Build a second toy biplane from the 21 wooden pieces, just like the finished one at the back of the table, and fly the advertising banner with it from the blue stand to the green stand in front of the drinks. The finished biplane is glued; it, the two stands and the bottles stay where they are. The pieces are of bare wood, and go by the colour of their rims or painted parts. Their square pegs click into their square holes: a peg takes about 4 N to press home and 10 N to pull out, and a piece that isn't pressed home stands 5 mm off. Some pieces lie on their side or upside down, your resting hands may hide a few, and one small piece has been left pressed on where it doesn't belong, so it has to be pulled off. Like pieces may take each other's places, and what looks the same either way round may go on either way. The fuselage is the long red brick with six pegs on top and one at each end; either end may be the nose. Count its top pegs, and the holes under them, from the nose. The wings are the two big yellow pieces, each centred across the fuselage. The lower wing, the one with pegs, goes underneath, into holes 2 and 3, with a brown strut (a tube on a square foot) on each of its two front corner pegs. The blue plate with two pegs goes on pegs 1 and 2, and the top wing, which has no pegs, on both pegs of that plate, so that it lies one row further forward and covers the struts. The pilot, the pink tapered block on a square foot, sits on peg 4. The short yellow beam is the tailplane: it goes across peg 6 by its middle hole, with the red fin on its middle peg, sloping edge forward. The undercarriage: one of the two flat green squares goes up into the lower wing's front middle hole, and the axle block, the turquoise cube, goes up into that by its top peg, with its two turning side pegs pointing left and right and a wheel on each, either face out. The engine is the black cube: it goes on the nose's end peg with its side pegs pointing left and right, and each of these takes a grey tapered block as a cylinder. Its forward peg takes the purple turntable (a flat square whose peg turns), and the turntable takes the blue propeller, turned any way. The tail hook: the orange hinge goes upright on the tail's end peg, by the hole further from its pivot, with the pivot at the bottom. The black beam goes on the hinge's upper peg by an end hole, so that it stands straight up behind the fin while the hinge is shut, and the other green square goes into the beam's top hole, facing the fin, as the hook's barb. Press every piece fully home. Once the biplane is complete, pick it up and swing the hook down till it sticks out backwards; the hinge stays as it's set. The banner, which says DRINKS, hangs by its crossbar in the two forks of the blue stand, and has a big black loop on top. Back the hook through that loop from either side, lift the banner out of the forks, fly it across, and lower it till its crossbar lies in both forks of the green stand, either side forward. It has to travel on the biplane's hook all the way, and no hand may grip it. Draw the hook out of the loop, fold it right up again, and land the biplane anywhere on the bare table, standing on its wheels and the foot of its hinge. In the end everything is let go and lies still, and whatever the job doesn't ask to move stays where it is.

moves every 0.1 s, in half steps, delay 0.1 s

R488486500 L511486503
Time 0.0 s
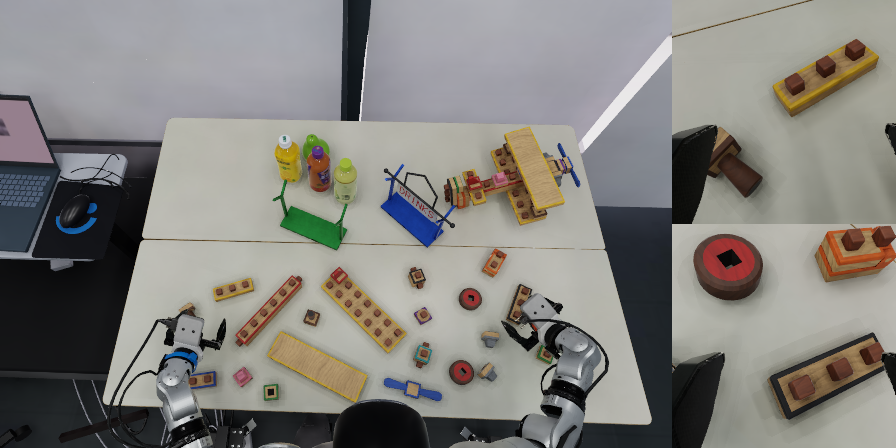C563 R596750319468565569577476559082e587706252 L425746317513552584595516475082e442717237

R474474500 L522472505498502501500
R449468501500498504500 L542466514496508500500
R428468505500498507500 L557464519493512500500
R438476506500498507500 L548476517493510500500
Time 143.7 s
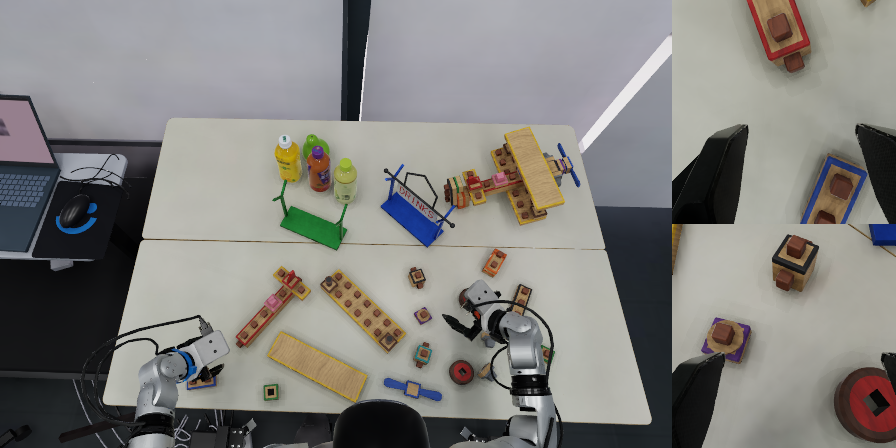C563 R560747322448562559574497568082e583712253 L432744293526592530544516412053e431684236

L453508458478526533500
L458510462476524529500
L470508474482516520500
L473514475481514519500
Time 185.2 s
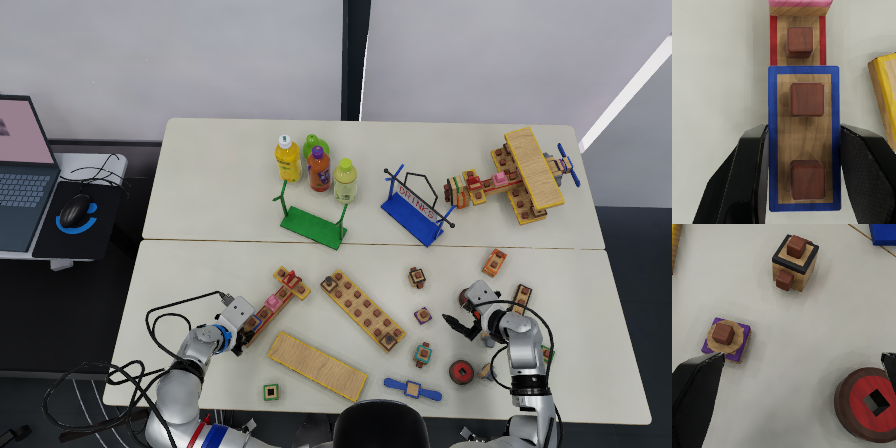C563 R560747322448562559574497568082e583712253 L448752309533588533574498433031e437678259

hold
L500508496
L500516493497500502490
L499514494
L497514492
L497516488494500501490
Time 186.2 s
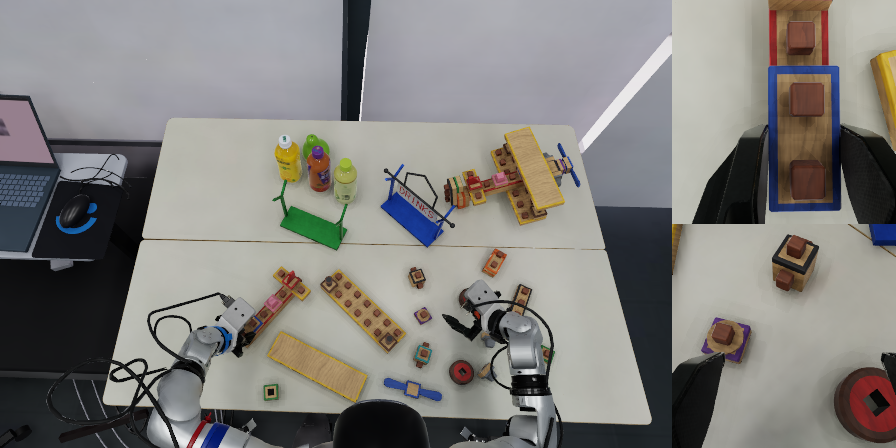C563 R560747322448562559574497568082e583712253 L448754308533588534574498433031e438679260

L496520482490500504490
L497520483490500504490
L497520483490500504490
L494520483490500504490
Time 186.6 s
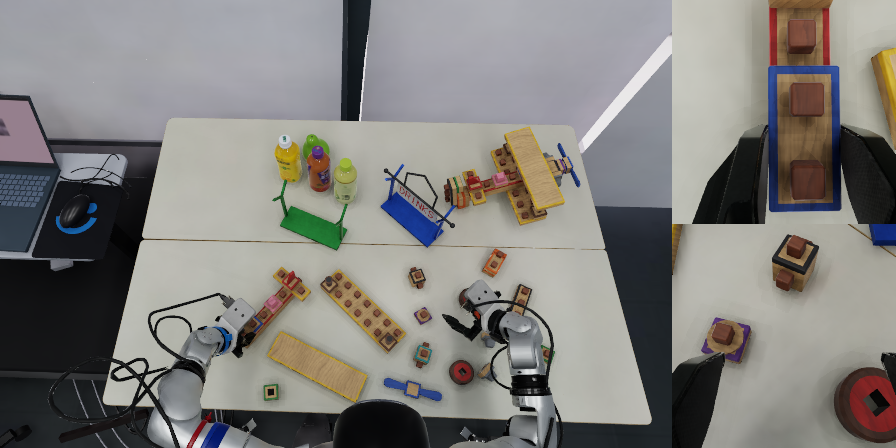C563 R560747322448562559574497568082e583712253 L448754308534588533574497433031e438679260

L494518483492500503490
L494518483491500505490
L494518483491498505490
L494520483491498505490
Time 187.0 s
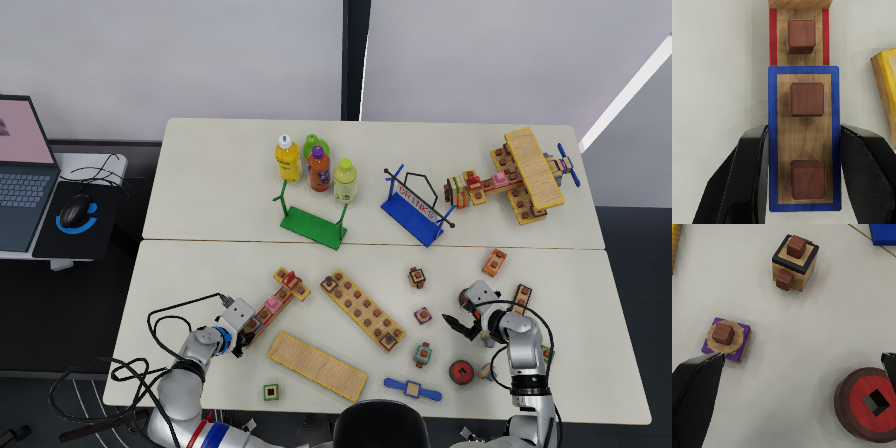C563 R560747322448562559574497568082e583712253 L448754308534588533574497433031e438679260

L497520483491500505490
L497520483491500505490
L494518483491500505490
L496510490495500503490
L501502497498500501490
L502504496498500501519
L502504496498500501519
L502504496498502501514
hold
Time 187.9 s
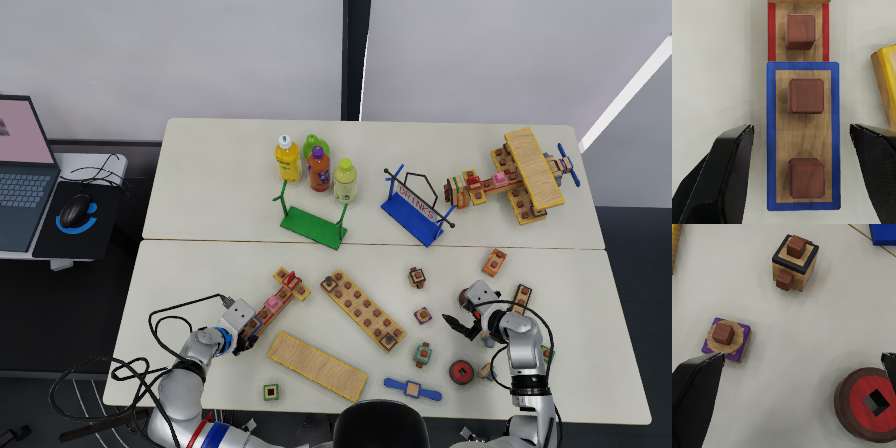C563 R560747322448562559574497568082e583712253 L448755308533588533574497433048e438679260

hold
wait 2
L498492497
L496482493
L492464491
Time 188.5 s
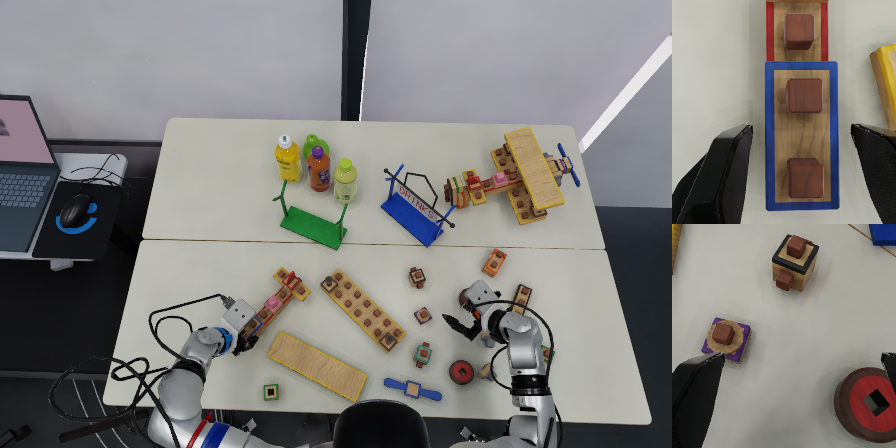C563 R560747322448562559574497568082e583712253 L448755308533589532574497433048e438679260

L490452487
L489436483
L485424476
L484418474
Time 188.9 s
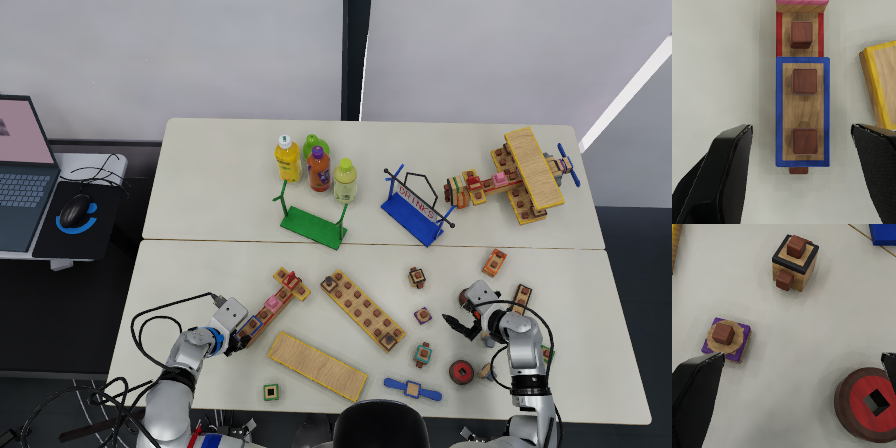C563 R560747322448562559574497568082e583712253 L445745306533588534575498434048e435675253

L486416473
L494446483
L499474491
L503494498
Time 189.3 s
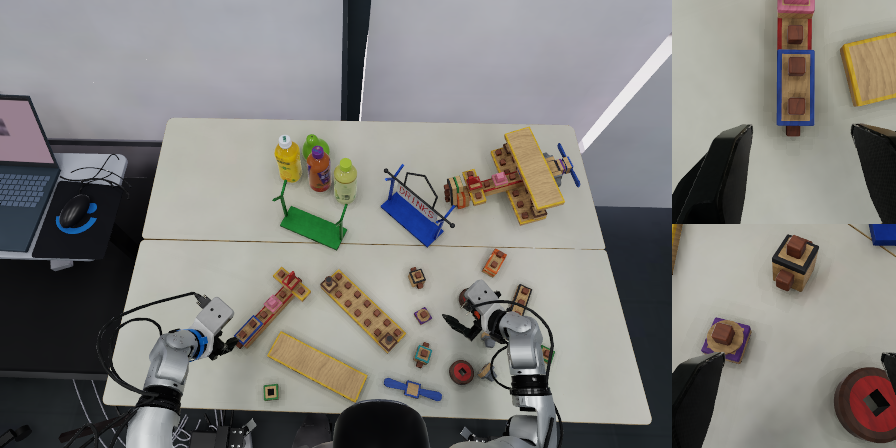C563 R560747322448562559574497568082e583712253 L443733302533589533575497434048e433673245

L504494502
L504496502
L505494504
L502496503
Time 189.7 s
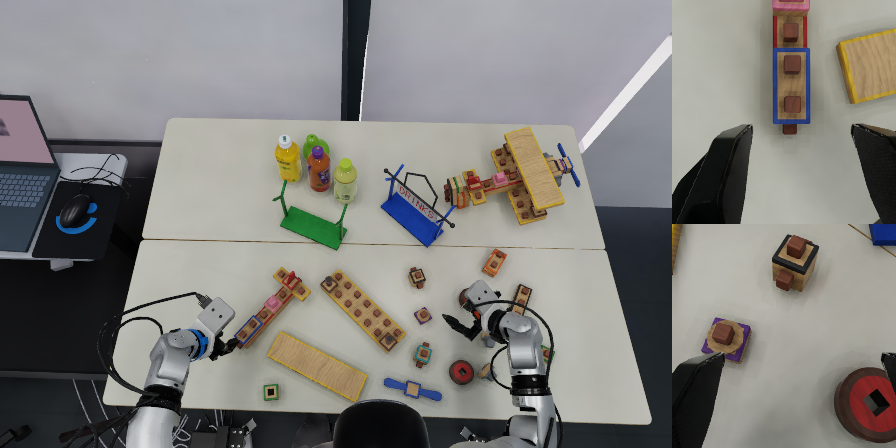C563 R560747322448562559574497568082e583712253 L443733302533589532574497433048e433673245

hold
Le500500500
L494496499e500502496
L488496496501498502500e497502492
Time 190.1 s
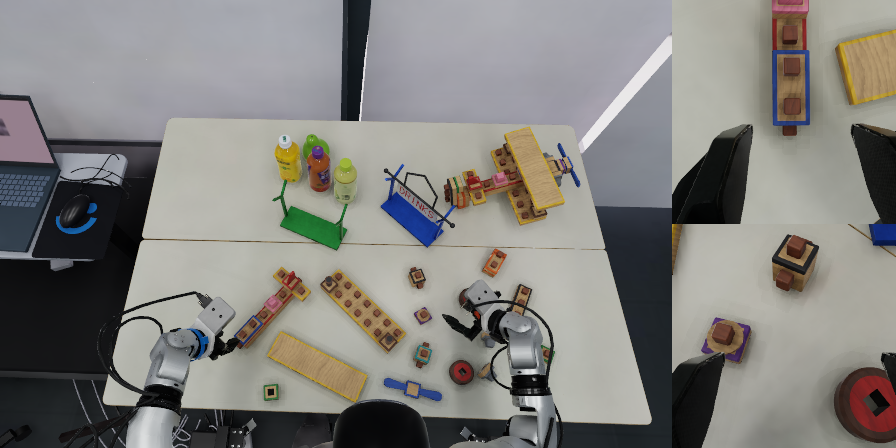C563 R560747322448562559574497568082e583712253 L443733302533589533574497433048e433674244

L480498491499496506500e497506488
L474500485497494507500e495508484
L472502482495494508500e495512484
L472510477494492509500e494518483
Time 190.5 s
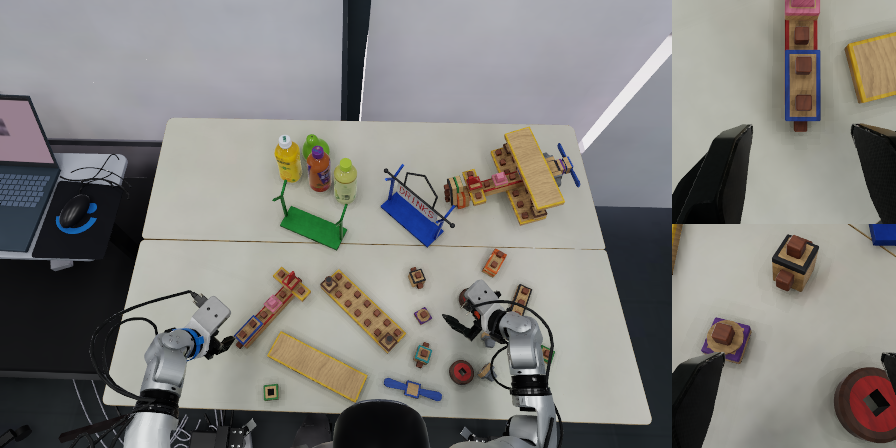C563 R560747322448562559574497568082e583712253 L440730302530588535575501434048e433675243

L472514477493490507500e494522483
L478516480493492504500e494528487
L482522478490492504500e494532490
L491526485491494501500e495536496
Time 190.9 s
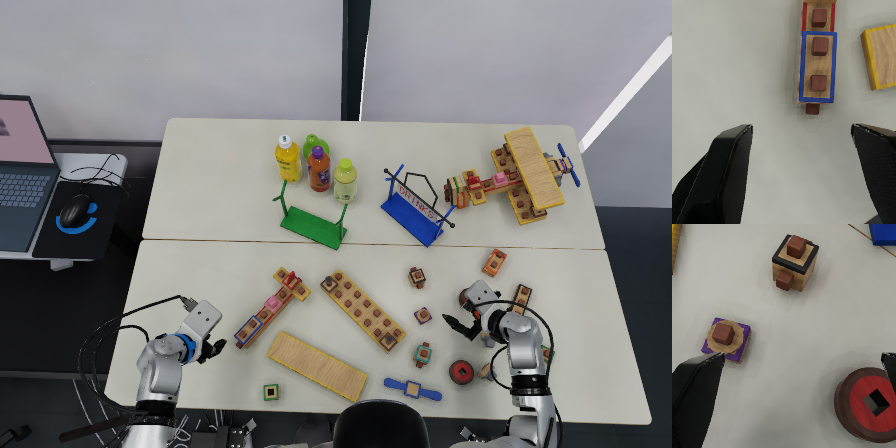C563 R560747322448562559574497568082e583712253 L436730301527589538578503438048e432679240

L499530487490496499500e497538502
L507530493490500499500e498538508
L513528499490502499500e498538513
L520526506493504500500e500536519
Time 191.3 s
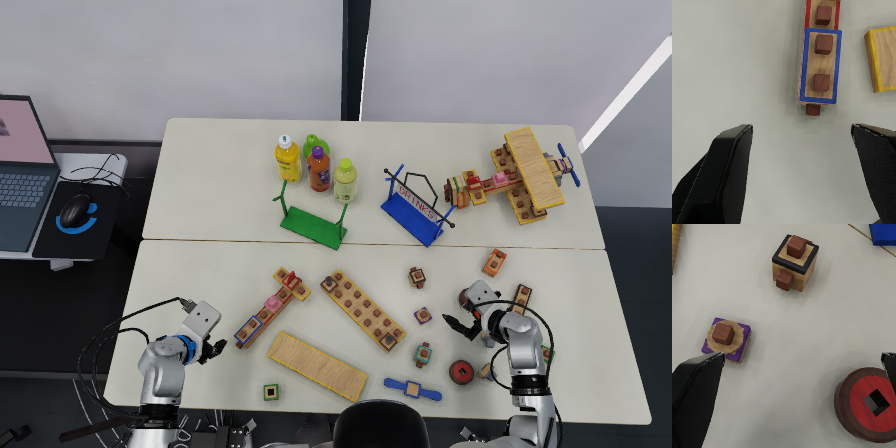C563 R560747322448562559574497568082e583712253 L437732301528588538580501440048e431686240

L524524509493504500500e502534522
L530520510493506500500e503530524
L529514513494508501500e504524526
L526512512497508502500e506518525
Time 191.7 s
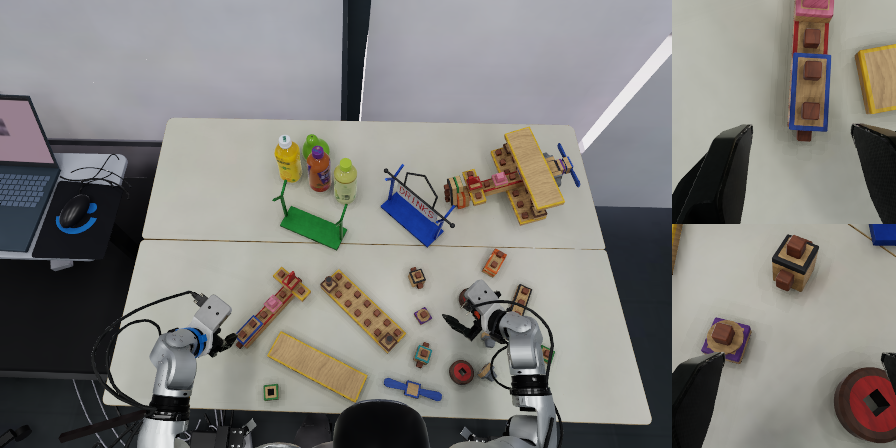C563 R560747322448562559574497568082e583712253 L442734305531588537578498437048e431692244

L523510511497506502500e504514521
L520506509497506502500e503510517
L514504503498504504500e503504512
L506504499e500500504
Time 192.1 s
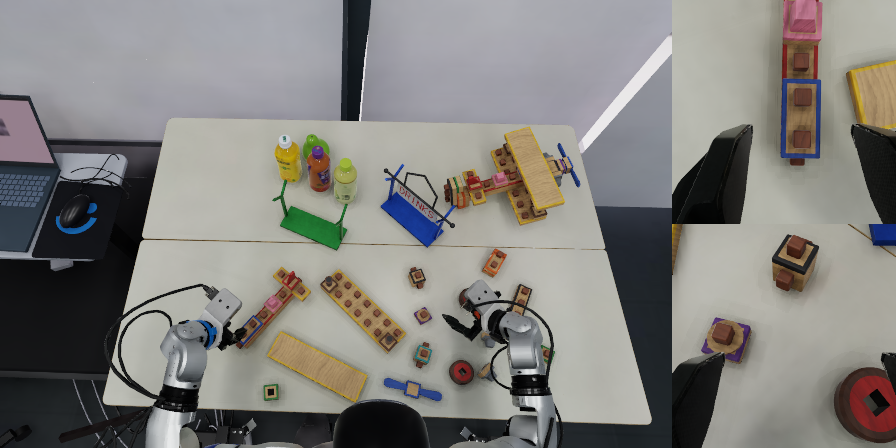C563 R560747322448562559574497568082e583712253 L446735307533588535576498435048e432695248

L503502498
hold
hold
hold
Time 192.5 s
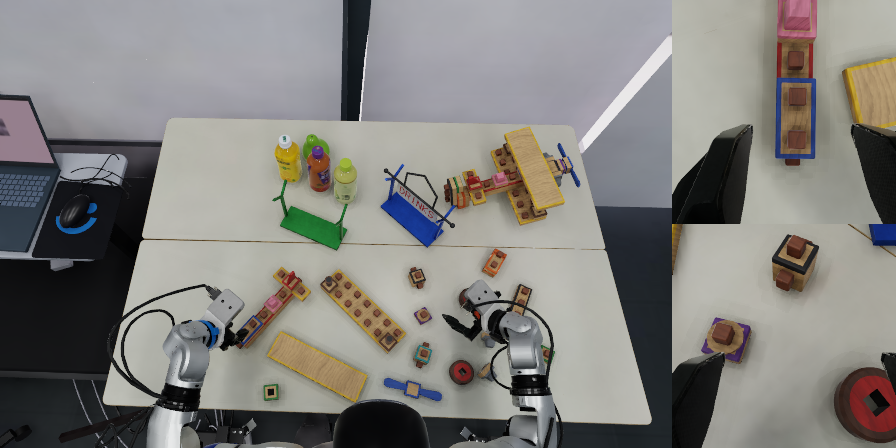C563 R560747322448562559574497568082e583712253 L447736307533588534575497434048e432695249

hold
hold
hold
hold
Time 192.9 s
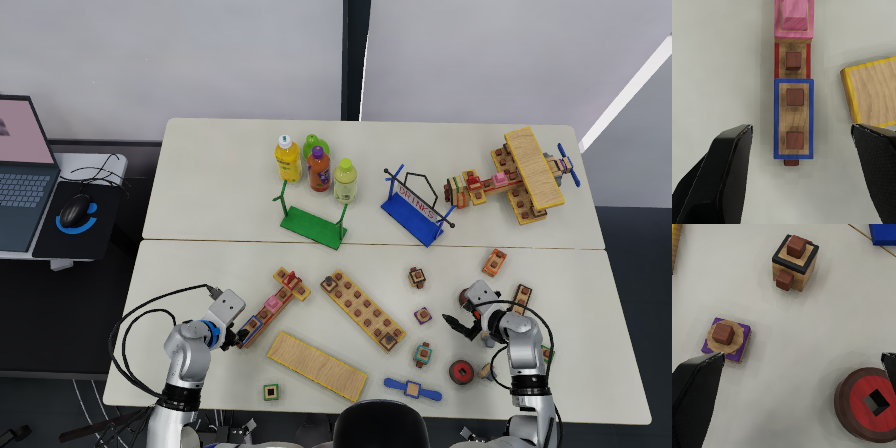C563 R560747322448562559574497568082e583712253 L447736307533588534575497434048e432696249

L504520507500502500505
L507536512500502500505
L509544515
L505538509
L504532507
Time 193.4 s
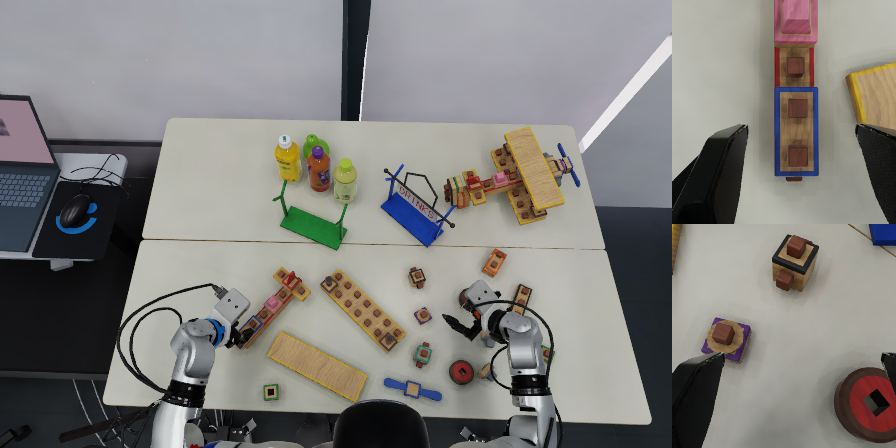C563 R560747322448562559574497568082e583712253 L449741309533588533574497433052e433698250

L503526505
L504524507
L503520505
L503520505
